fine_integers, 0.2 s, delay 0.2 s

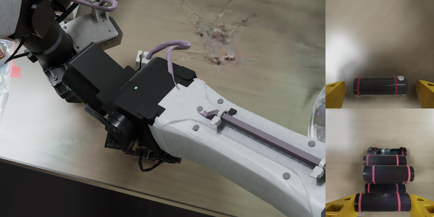R 231 45 63, 26 1 -97, 2 -100 0, 50. L 336 193 19, 17 -18 -97, -72 -69 0, 75. Camera 2 0 703, 40 5 -92, 21 -98 4
23147,4454,6286,-31119,-376,-4111,5047,33606,19259,1929,27809,-11869,3514,7479

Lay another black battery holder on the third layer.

23433,4344,5059,-31408,-296,-3899,4026,33652,19273,1677,27926,-11648,3492,7394
